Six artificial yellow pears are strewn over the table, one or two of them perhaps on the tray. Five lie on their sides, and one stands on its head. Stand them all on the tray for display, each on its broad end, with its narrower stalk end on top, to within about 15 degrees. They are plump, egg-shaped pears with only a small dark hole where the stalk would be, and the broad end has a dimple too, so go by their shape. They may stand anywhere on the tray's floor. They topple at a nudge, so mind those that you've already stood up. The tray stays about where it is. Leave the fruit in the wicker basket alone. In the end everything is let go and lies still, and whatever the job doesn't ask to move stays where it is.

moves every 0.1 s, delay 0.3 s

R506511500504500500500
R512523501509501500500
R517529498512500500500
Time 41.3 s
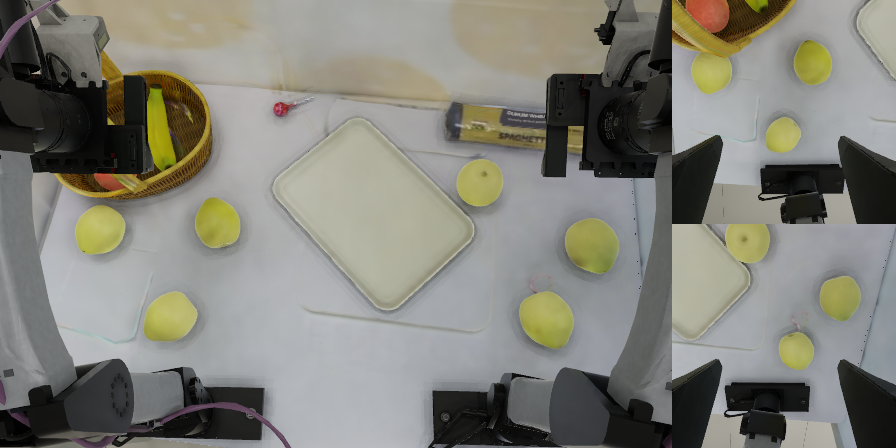C571 R567648316501591542600499498087 L428645321501588548600500497087

R516528494513499500500
R511521495511498501500
R510523496511497501500
R512526499512497501500
R512527498511497501500
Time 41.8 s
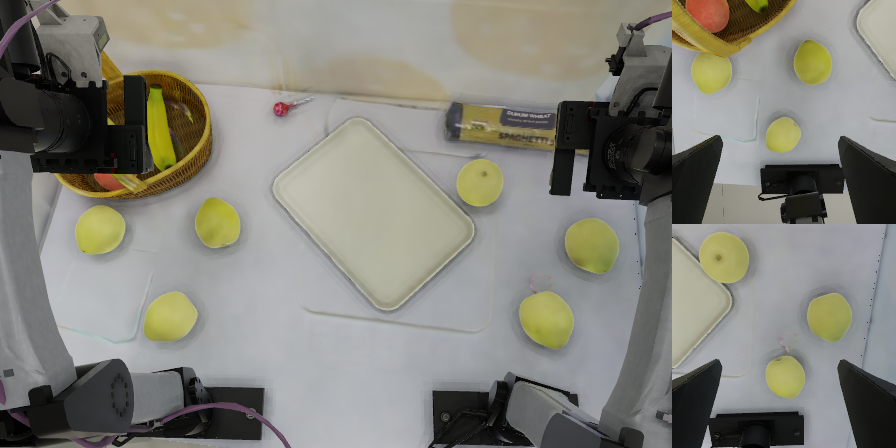C571 R574661317505586551600498494087 L428645321501588548600500497087

R512527498511496501500
R513528500512496501500
R512527499512496501500
R511528500513496501500
R510526501514496501500
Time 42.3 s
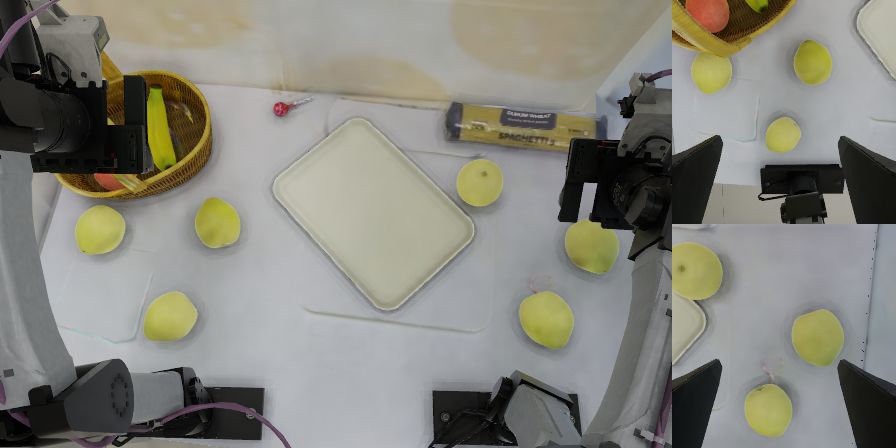C571 R582675316506578562600498492087 L428645321501588548600500497087

R508522500512496501500
R505517500511495501500
R504511502512495500500
R503508502511496500500
R501506502509496501500
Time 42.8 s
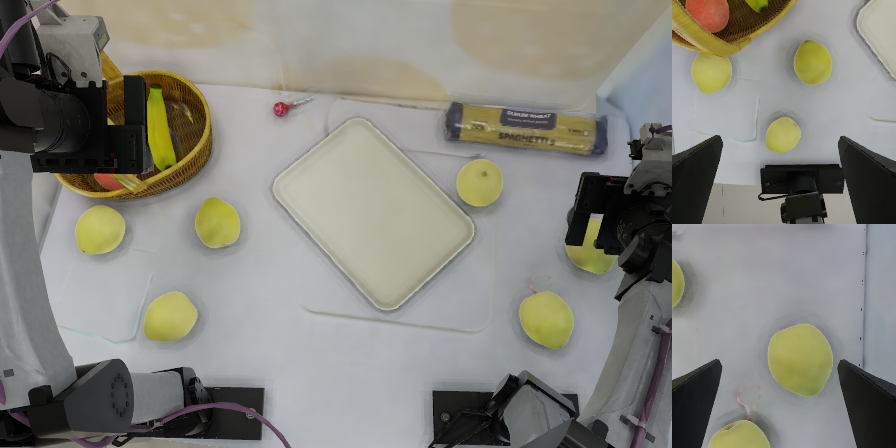C571 R590691316507568573600499491087 L428645321501588548600500497087

R499502502508496501500
R499501503508497501500
R500501503508497501500
R500502502508497501500
R500503502507498501500
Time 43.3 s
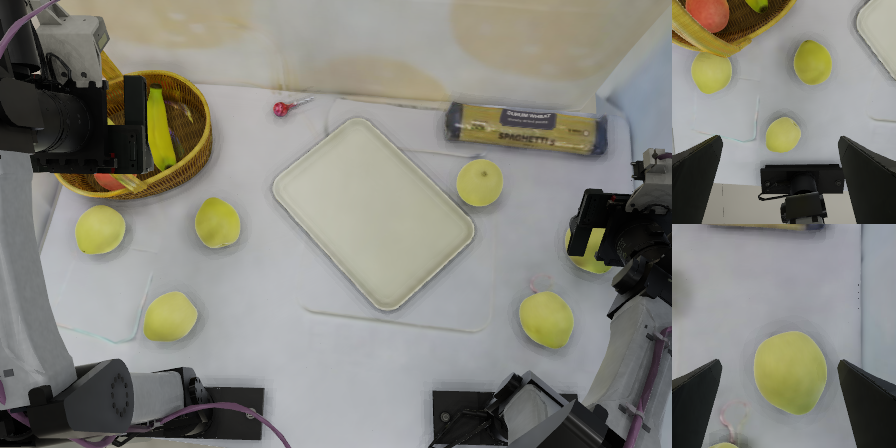C571 R592696316507561579600499492087 L428645321501588548600500497087

R500504502507497501500
R499503502506498501500
R498500501504498502500
R497498501503498502500
R498496502503498501500
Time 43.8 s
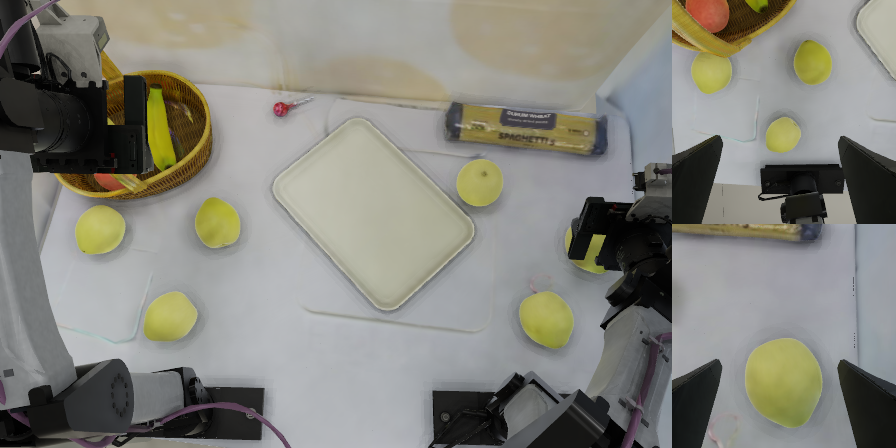C571 R594698316508554584600498492087 L428645321501588548600500497087

R498496502502498501500
R498496502502498501500
R499497502
R499497501
R500498501
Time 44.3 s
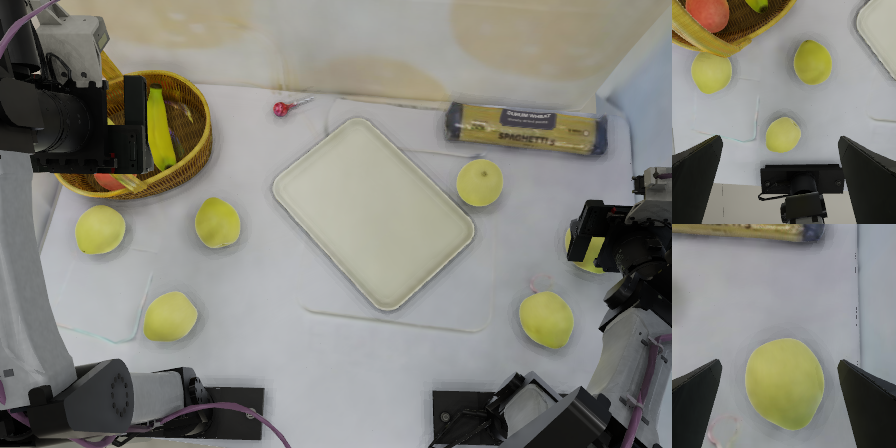C571 R593699316507553584600499493087 L428645321501588548600500497087

R501498501
R501498501
R501498501
R501498501
R501498501
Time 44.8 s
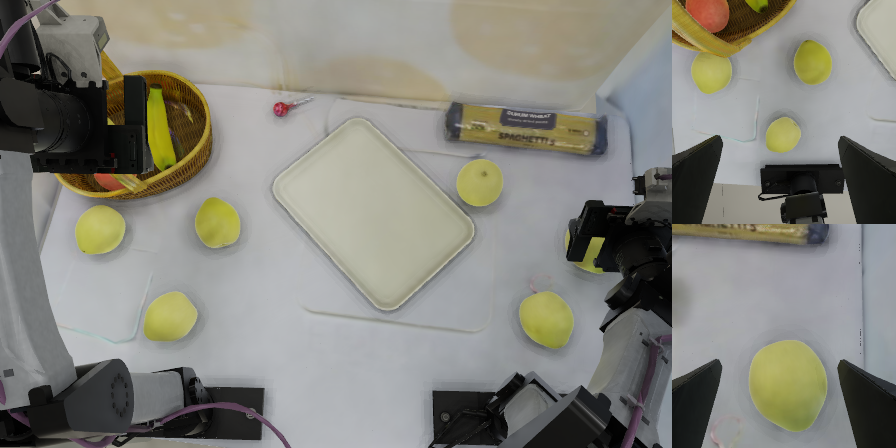C571 R593698317505552585600500494087 L428645321501588548600500497087

R501499501
R501499501
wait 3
R501506497
R502514493
R499527491
R494537490
R492532491498499503500
R493528493498499503500
R495524495
R494523495498499502500
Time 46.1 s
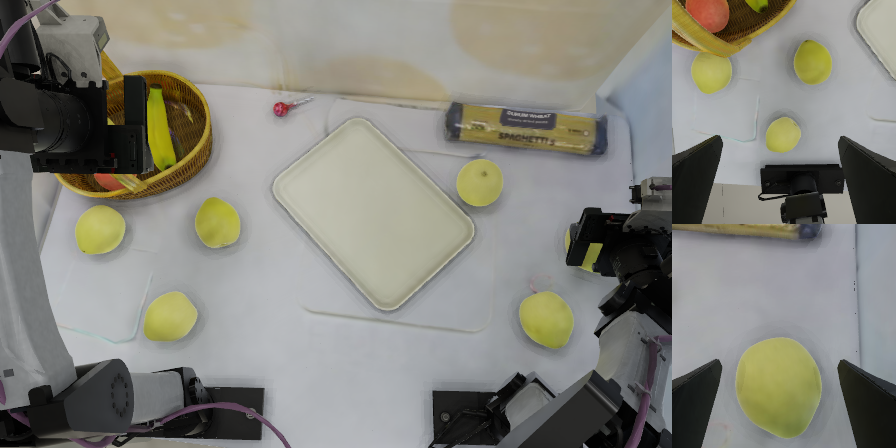C571 R594704316507551586600498493087 L428645321501588548600500497087

R494521495498499502500
R495518496
R495517497498499502500
R494515496498499502500
R495513497498499502500
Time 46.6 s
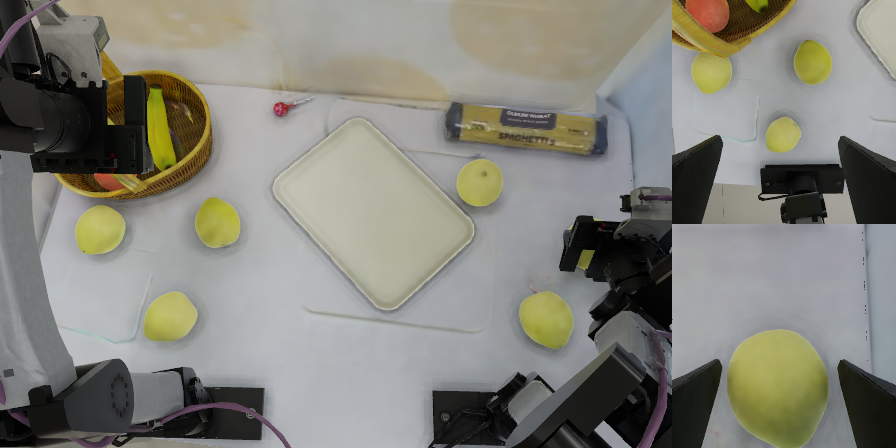C571 R595710316507550586600498493087 L428645321501588548600500497087

R495513499498499502500
R496513500498499502500
R496511499498499502500
R496508497
R496505498
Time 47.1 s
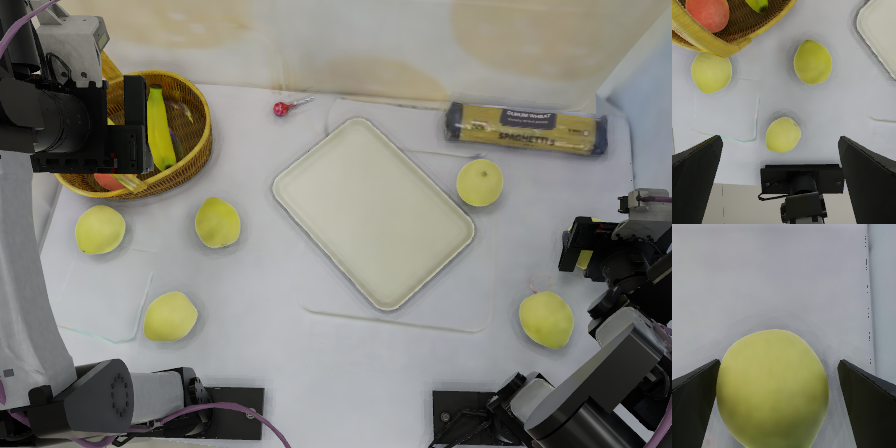C571 R595713317507550586600498493087 L428645321501588548600500497087

R496504498
R496504498
R496504498
R496504498
R496504498
R496503498
R497502499
hold
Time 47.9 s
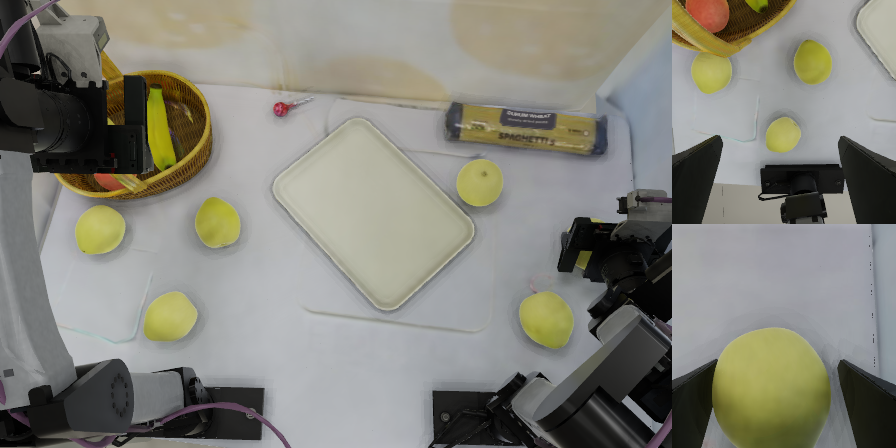C571 R595715317506551586600499493087 L428645321501588548600500497087

hold
hold
hold
hold
R500500500500500500460
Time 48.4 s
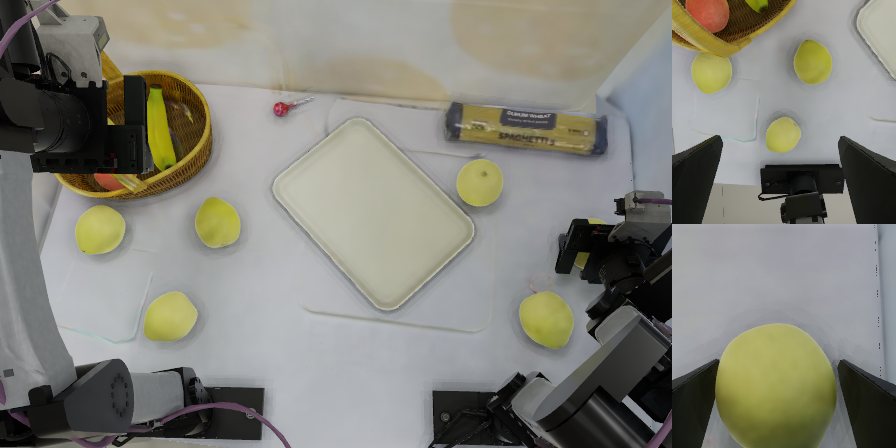C571 R595716317506552585600499494087 L428645321501588548600500497087

R500500499500500500460
R500500499500501500460
R500500500500500500460
R501499500500500500460
R501499500500500500460
R502492502
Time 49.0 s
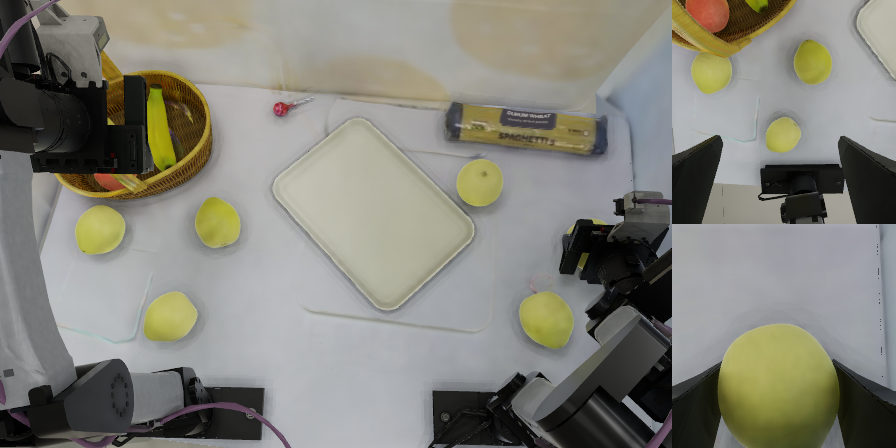C571 R594716316506552585600500494073 L428645321501588548600500497087

R503485503
R493478507498497499490
R486472513497494497490
R483466518497491493490
R485462521496491491490
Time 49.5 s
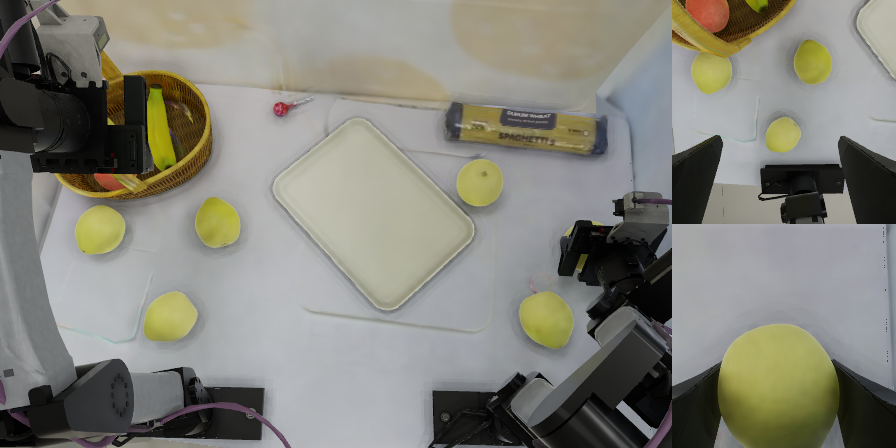C571 R591716315502556583600504495072 L428645321501588548600500497087

R484462520494489490490
R484462520494488489490
R483462521494487488490
R482463521494486487490
R481464521493485486490
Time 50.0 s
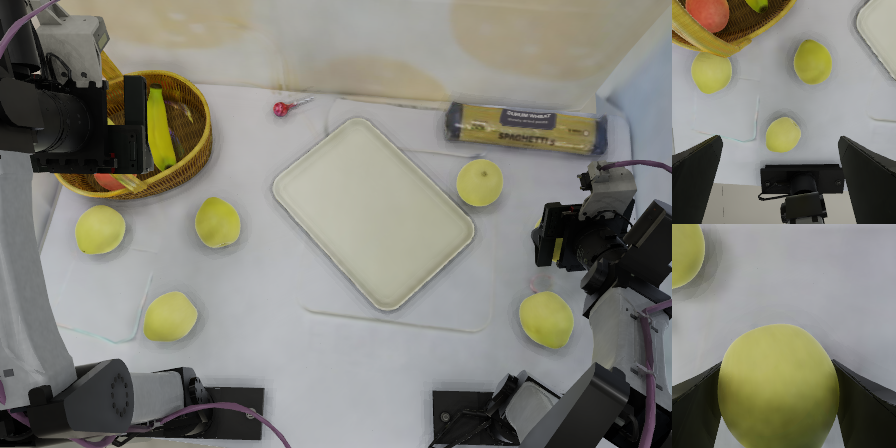C571 R578709318489567574599505511072 L428645321501588548600500497087

R481467521492485486490
R480471521492484486490
R480472521492484486490
R480474521493484485490
R479475522493484484490
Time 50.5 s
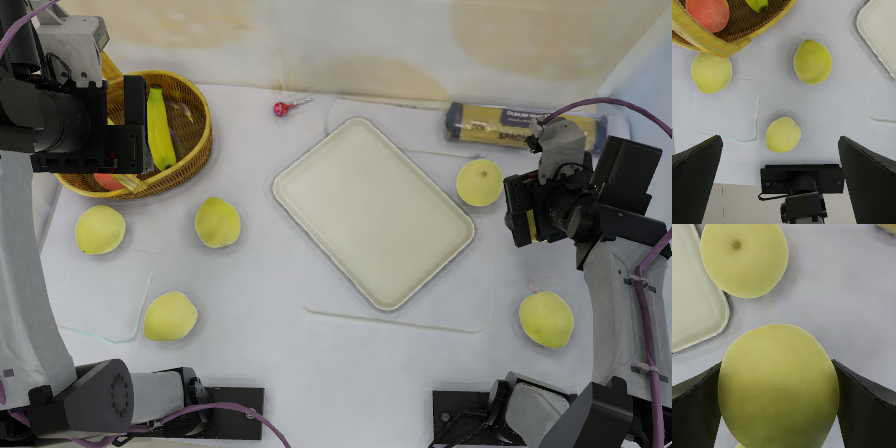C571 R565698323479580557593499536072 L428645321501588548600500497087

R479478522494484484490
R479481523494484484490
R479486523495484483490
R478490524496483483490
R478494525496483482490
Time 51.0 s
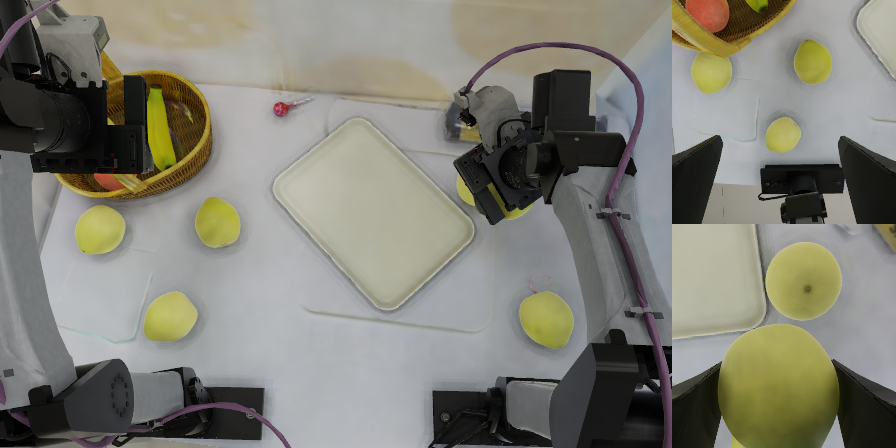C571 R552691328479591535580495560072 L428645321501588548600500497087

R479497526497483482490
R479501527498483482490
R479504526499483482490
R479507527499483481490
R479508527500484481490
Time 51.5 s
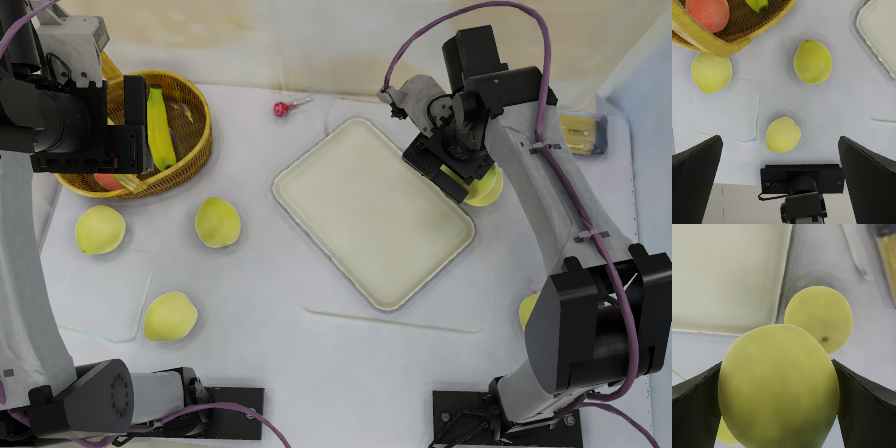C571 R539691335490598519560491579072 L428645321501588548600500497087

R479509529501484481490
R479510529502484481490
R479510529503484481490
R479511529503484481490
R479511529504484481490
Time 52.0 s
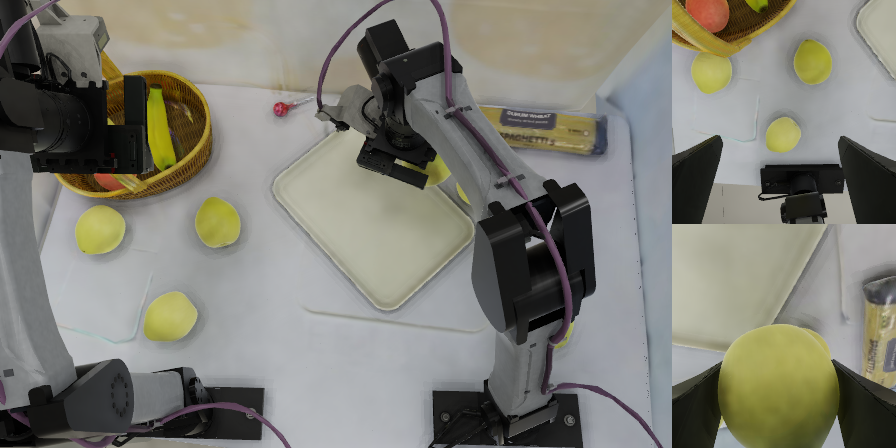C571 R527696344506599512536486592072 L428645321501588548600500497087

R479511529505484481490
R480510528505485482490
R480509528506485482490
R481509527507487484490
R483507525507488485490
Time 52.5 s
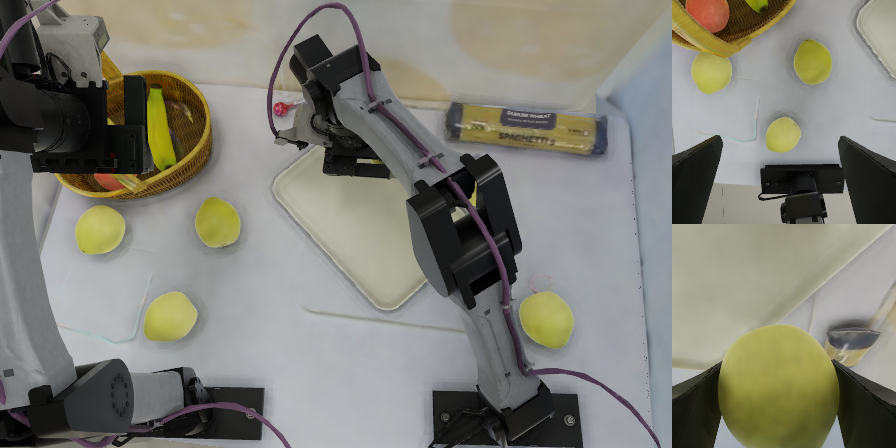C571 R513705353526595515509482598072 L428645321501588548600500497087

R491502520506491488490
R493501519506493490490
R493500518506494491490
R492501517505494491490
R494501512504495492490
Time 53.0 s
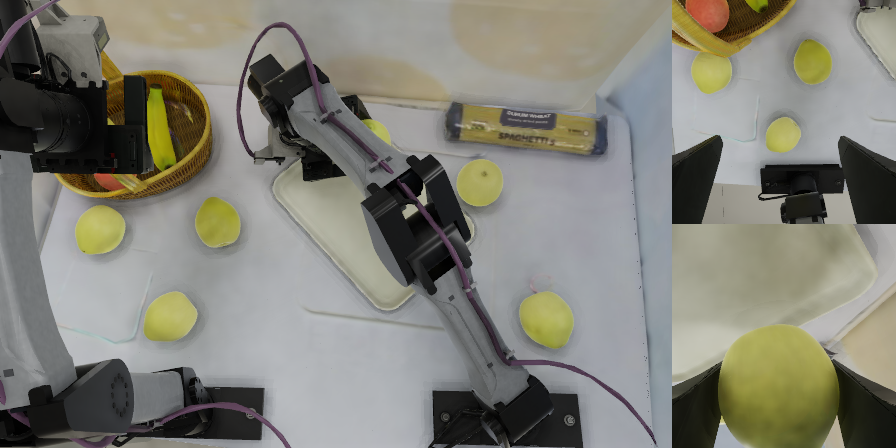C571 R506709359536591523492479597072 L428645321501588548600500497087

R497502510504497494490
R500502510504499496490
R501503510504499497490
R501504509503499498490
R501505509503499497490
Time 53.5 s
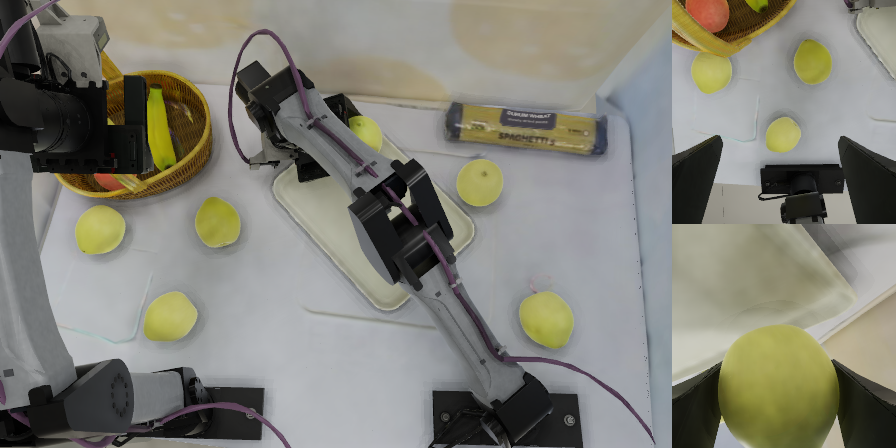C571 R503712362540588527485478596072 L428645321501588548600500497087

R501507509502500497490
R502507508502500497490
R502503508503500497490
R502498508503500498490
R502497507503500498490
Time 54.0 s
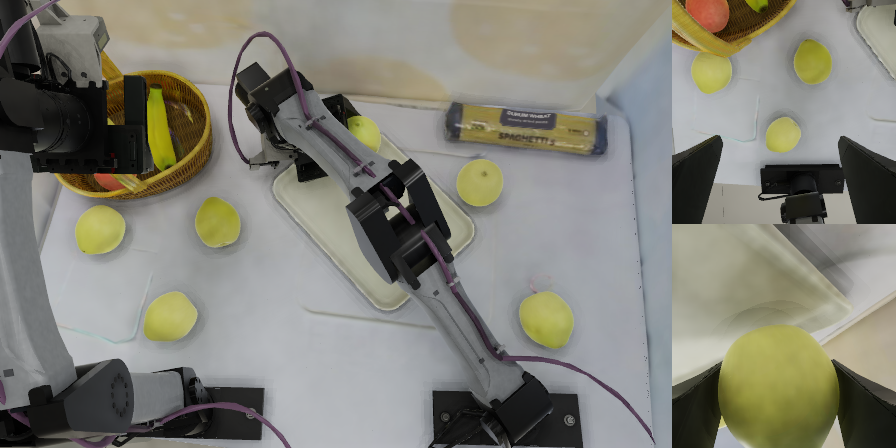C571 R502714363540588527485477596072 L428645321501588548600500497087

R502497508503500498490
R502498508503500498490
R502498506503500498490
R503499504
R502499502
hold
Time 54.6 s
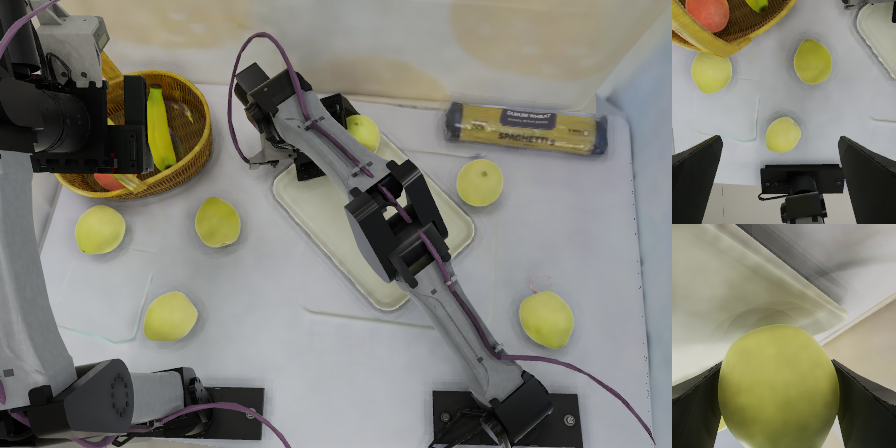C571 R502714364541587528484476596072 L428645321501588548600500497087

hold
hold
hold
hold
R500500500500500500515
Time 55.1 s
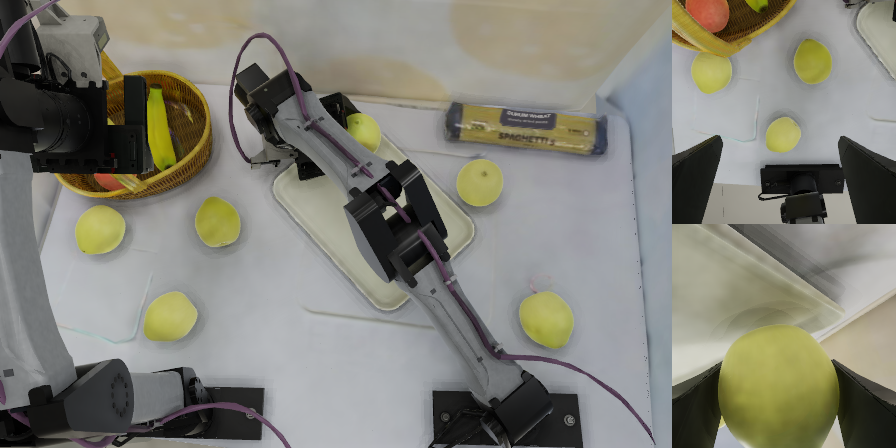C571 R502714365542586529484475595072 L428645321501588548600500497087

R500500500500500500515
R500500500500500500513
hold
hold
hold
R499496501
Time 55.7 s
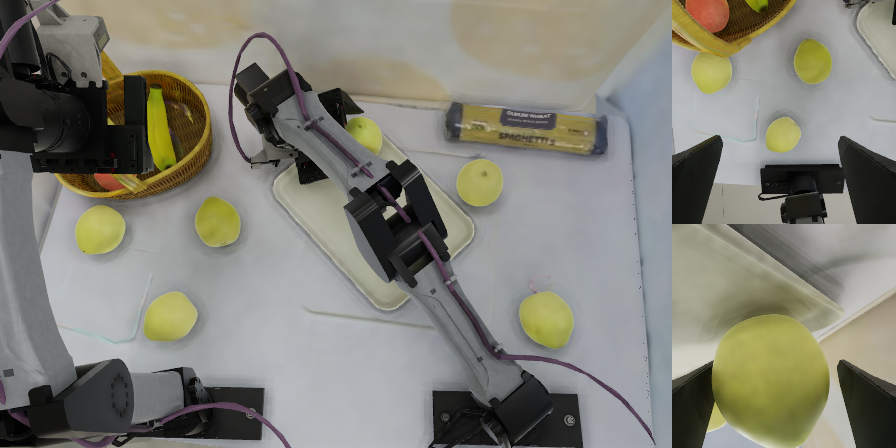C571 R502714365542586530484475595086 L428645321501588548600500497087

R498491501
R499485500
R500481498
R499476495499499505500
R499472492498498509500
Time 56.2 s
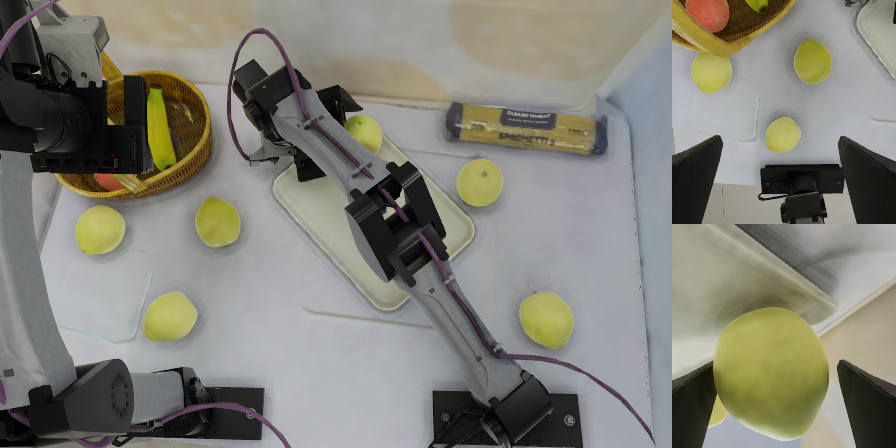C571 R502711365542586530484475595086 L428645321501588548600500497087

R512471487497501510500
R524467484497505510500
R523473488498506508500
R530480488497509507500
R533487484496511506500
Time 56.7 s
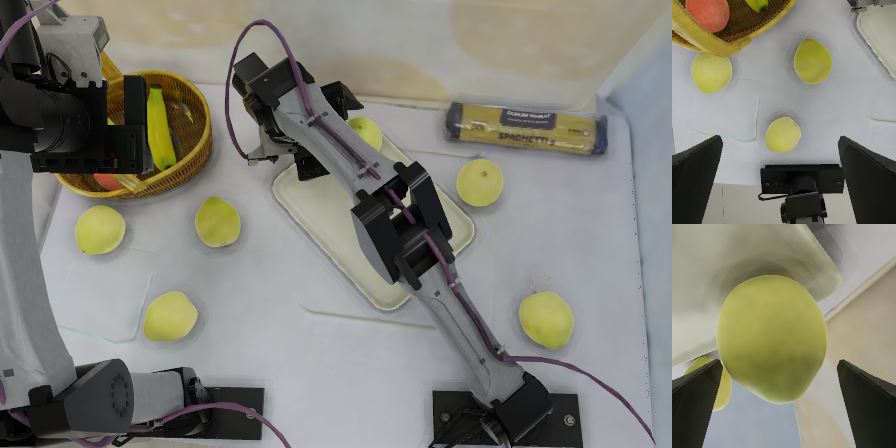C571 R503706362539588528484477596086 L428645321501588548600500497087

R527488484496511506500
R529484484498514508500
R532482480498516508500
R527484481497514508500
R530484480497516508500
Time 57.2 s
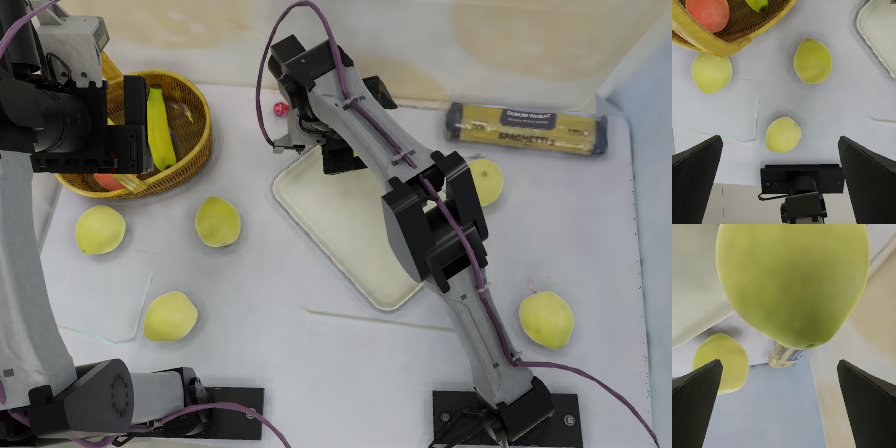C571 R516701359539590520495481598086 L428645321501588548600500497087

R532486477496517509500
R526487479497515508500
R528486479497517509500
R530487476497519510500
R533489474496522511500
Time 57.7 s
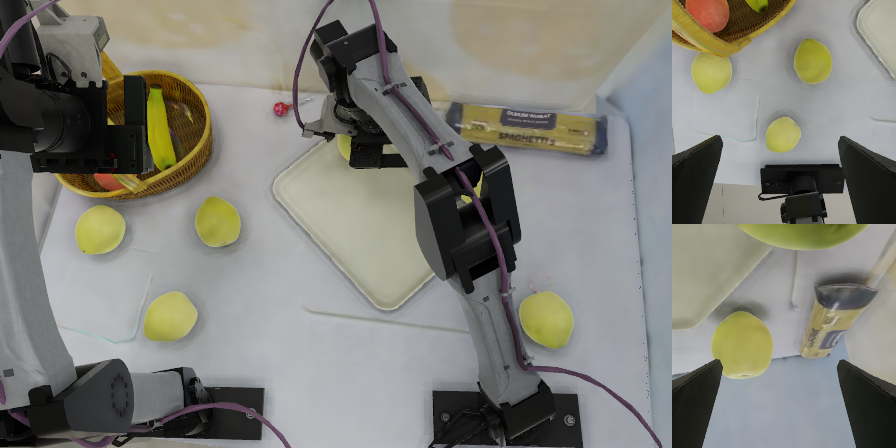C571 R531698354537592508516485598086 L428645321501588548600500497087

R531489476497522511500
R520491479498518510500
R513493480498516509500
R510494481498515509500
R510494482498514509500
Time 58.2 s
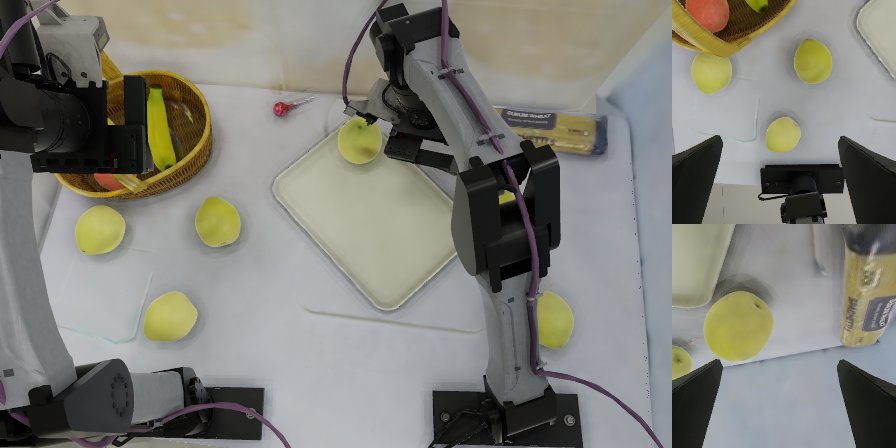C571 R545696348531595496539491591086 L428645321501588548600500497087

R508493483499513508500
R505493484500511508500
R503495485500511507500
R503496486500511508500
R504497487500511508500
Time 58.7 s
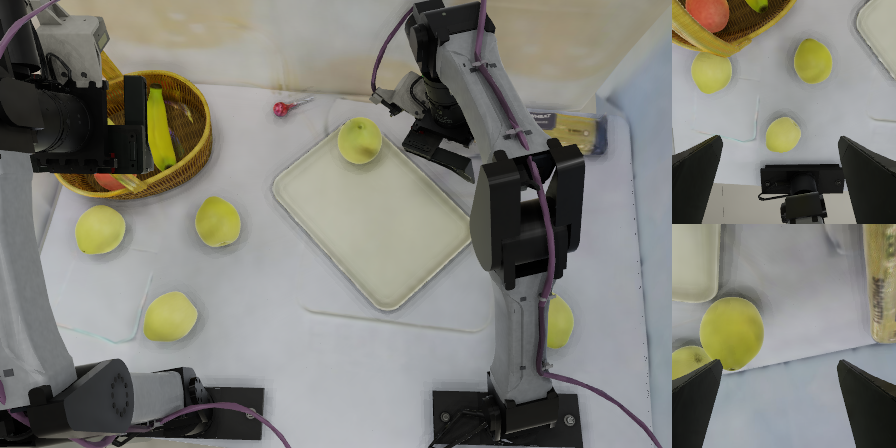C571 R550697345525596490553495585086 L428645321501588548600500497087

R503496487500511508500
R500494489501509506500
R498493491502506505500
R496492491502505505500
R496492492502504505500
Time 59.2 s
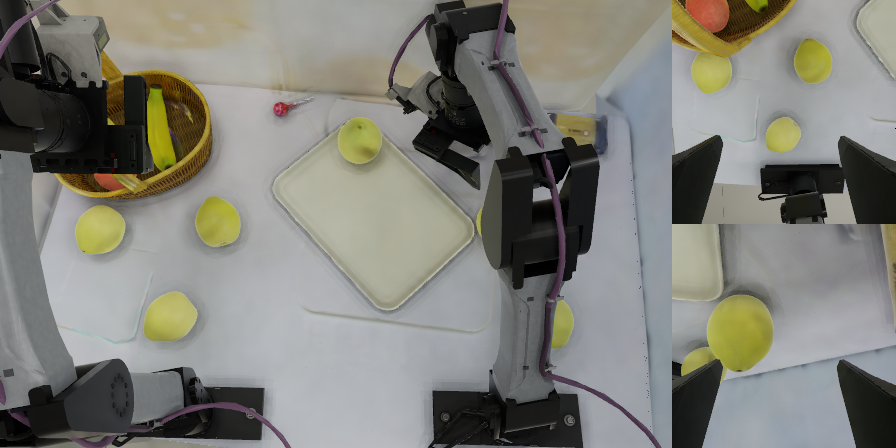C571 R553698342520597486561499580086 L428645321501588548600500497087

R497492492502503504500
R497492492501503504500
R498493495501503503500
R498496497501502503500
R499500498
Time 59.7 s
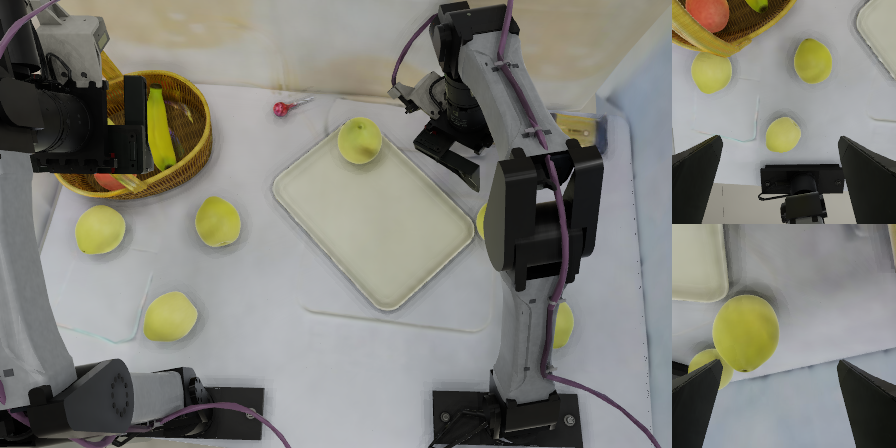C571 R553698341518597486563500578086 L428645321501588548600500497087

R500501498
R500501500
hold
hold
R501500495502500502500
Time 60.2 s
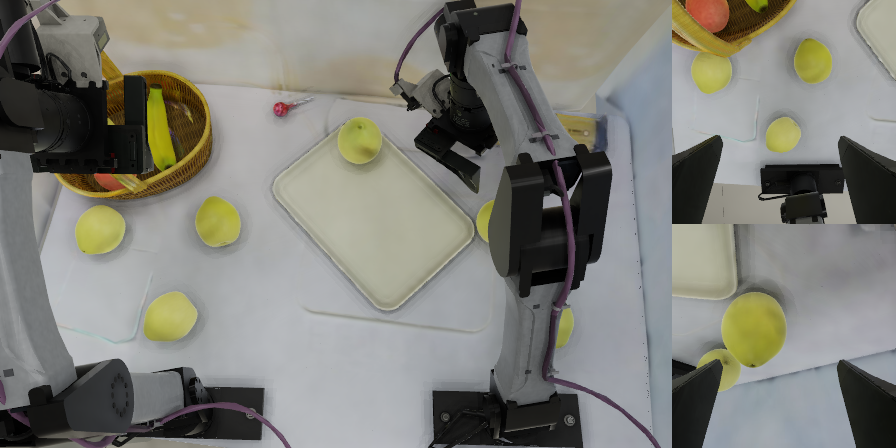C571 R552697340514598487565501576086 L428645321501588548600500497087

R502499489505500506500
R503496484508500510500
R502494482510499513500
R500496482511498515500
R499499481511497517500
R499502482511496518500
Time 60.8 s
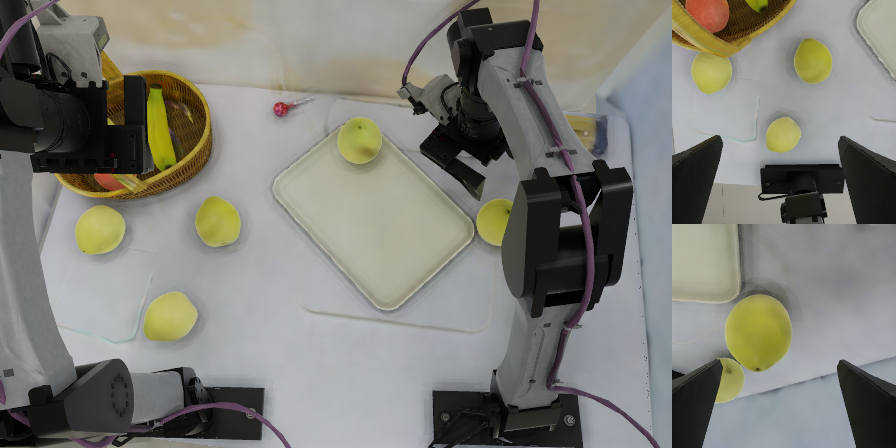C571 R554697336506600497567498574086 L428645321501588548600500497087

R499503483512496519500
R498504485512495520500
R498506486513495520500
R498508489513494519500
R498509490513494519500
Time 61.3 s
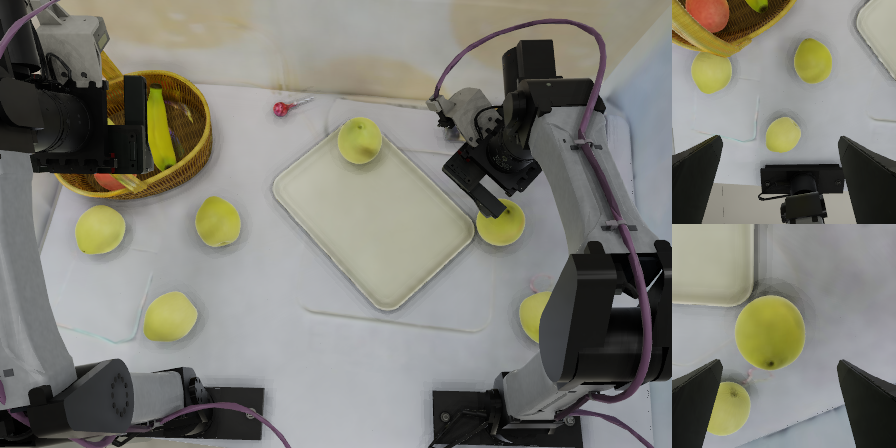C571 R556697329485597518568497573086 L428645321501588548600500497087

R495515490508494514500
R492521490503494509500
R491529492500495505500
R494531494500496503500
R496525495499497502500
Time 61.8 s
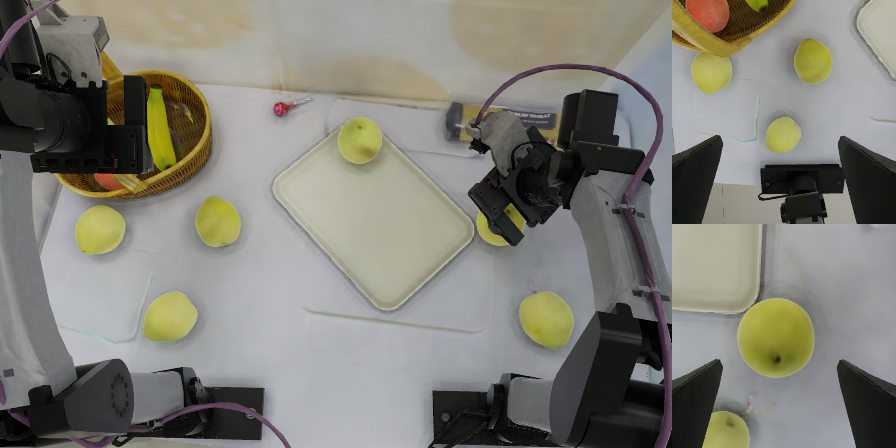C571 R558701325468589533568498573086 L428645321501588548600500497087

R497522496498498502500
R497522499498498502500
R497522499497498502500
R497522498495498502500
R497519498496498501500
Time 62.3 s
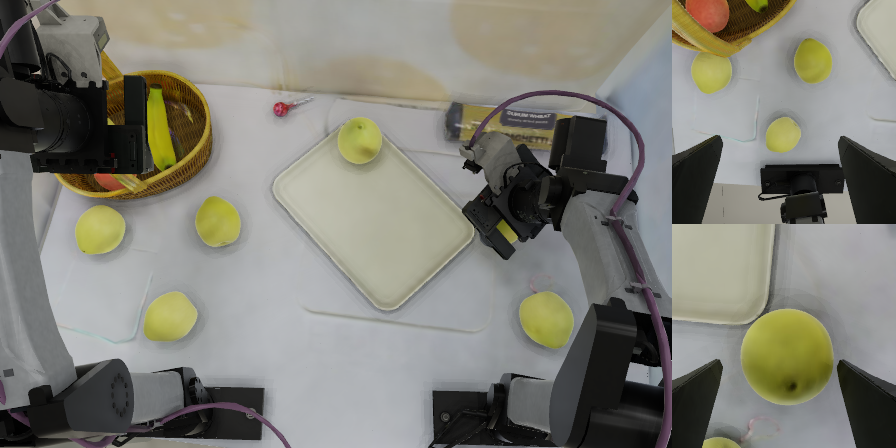C571 R557709324466587535567496575086 L428645321501588548600500497087

R498518499496498501500
R497516498496498501500
R497516500496498501500
R498516501497498501500
R497516502497498501500
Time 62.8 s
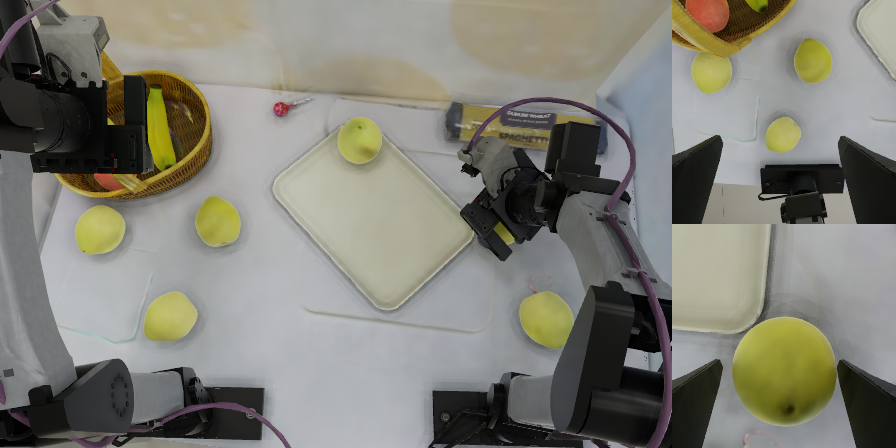C571 R557714325465587535567497575086 L428645321501588548600500497087

R497513499496498501500
R497511497496498501500
R497510498497498501500
R497510498497498501500
R497510497497498501500
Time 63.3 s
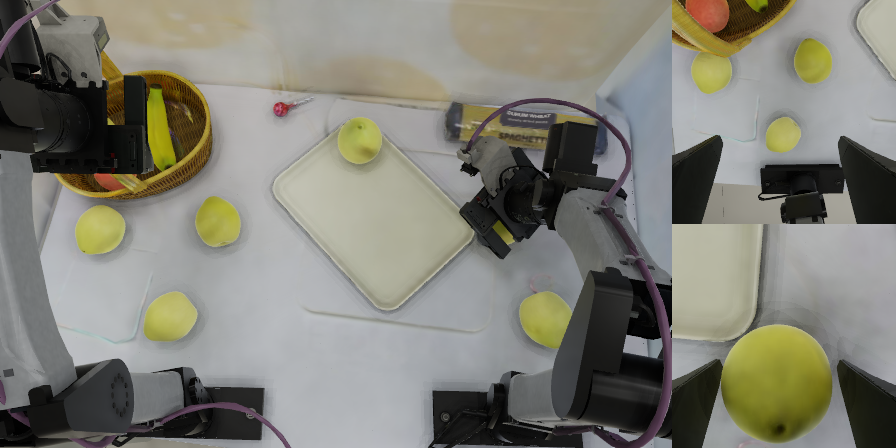C571 R557716326465587535567497575086 L428645321501588548600500497087

R497507498497498501500
R497504499
R498502500
hold
hold
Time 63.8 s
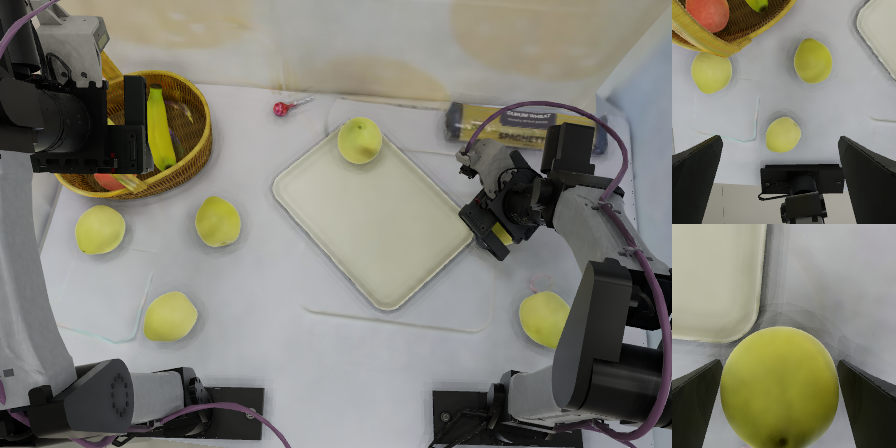C571 R557718325464588532566500575086 L428645321501588548600500497087

hold
R500499501500500500460
R500499501500500500460
R500499501500501500460
R500499501500501500460
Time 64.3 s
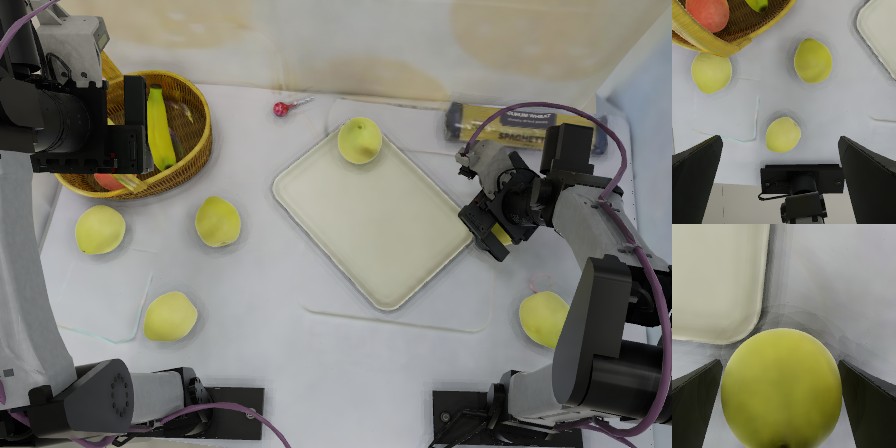C571 R557719325464588531565500576070 L428645321501588548600500497087

R500499501500501500460
R501499501501500500460
R501492503
R500485504
R490473510501496500490
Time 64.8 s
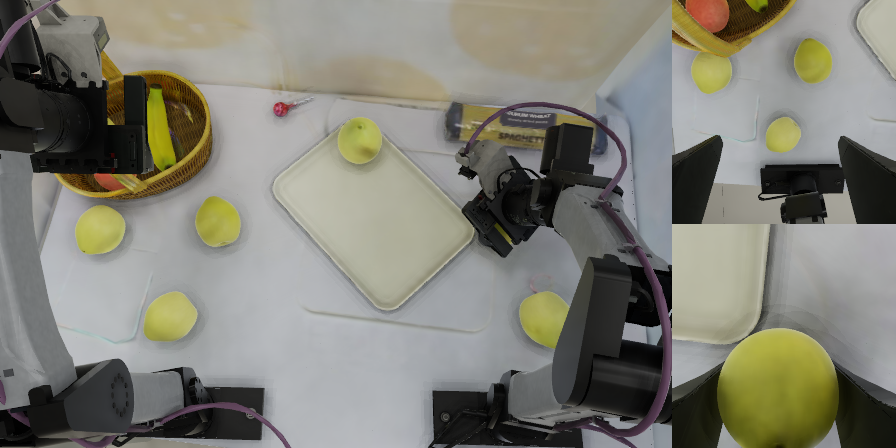C571 R557719325464588531565500576068 L428645321501588548600500497087

R482464519504492499490
R472461525506487499490
R467464523505485500490
R464473521504482500490
R461482520504480500490
R459492518503479500490
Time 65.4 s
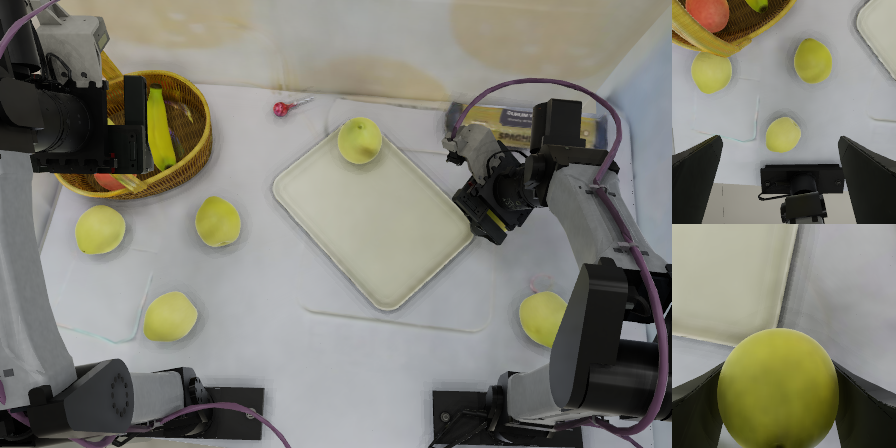C571 R549708329460588525557503582068 L428645321501588548600500497087

R458497517503478500490
R459502517503478501490
R460506516503478501490
R463510515503479501490
R466511513503480501490
